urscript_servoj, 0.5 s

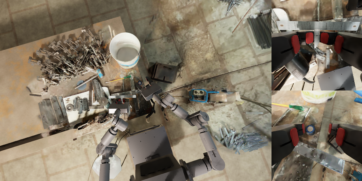R joints -19 88 29 -43 41 56 25, 775 -130 22, 63 16 -76, 25 -97 0, 106. L joints -152 -102 144 -59 -31 89 -37, 650 137 53, 33 -12 -94, -32 -95 0, 2. Camera 576 4 1420, 9 -3 -100, -30 -96 0
servoj([-0.3264, 1.5322, 0.5021, -0.7582, 0.7178, 0.9848, 0.4293]) # right
rq_move(0) # right
servoj([-2.6532, -1.7723, 2.5157, -1.0234, -0.5476, 1.5491, -0.6510]) # left
rq_move(249) # left

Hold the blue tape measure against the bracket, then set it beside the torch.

servoj([-0.3271, 1.5481, 0.5049, -0.7357, 0.7107, 0.9749, 0.4280]) # right
servoj([-2.6503, -1.7742, 2.5176, -1.0316, -0.5471, 1.5496, -0.6533]) # left
rq_move(255) # left
